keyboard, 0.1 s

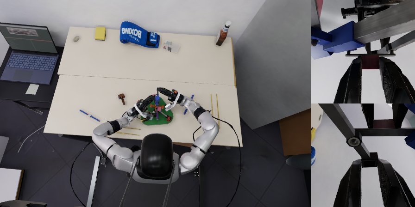R 33 864 387, -91 -14 40, -11 -84 -53, 18. L 0 876 349, 76 -39 52, 3 82 57, 20. Camera 1079, 1 94 33, 100 -1 0

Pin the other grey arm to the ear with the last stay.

R> x18 L> d2 x20
